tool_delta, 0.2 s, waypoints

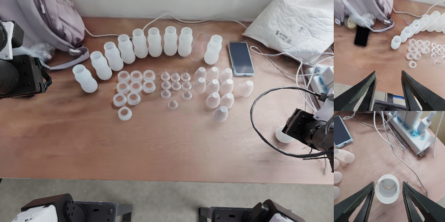R 360 473 182, 29 81 51, 86 1 -51, 59. L -291 335 233, -9 86 49, 98 0 18, 52. Camera 564, 0 90 43, 100 1 0

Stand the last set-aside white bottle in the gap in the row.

R500499501500499500460 L500500500500500500501
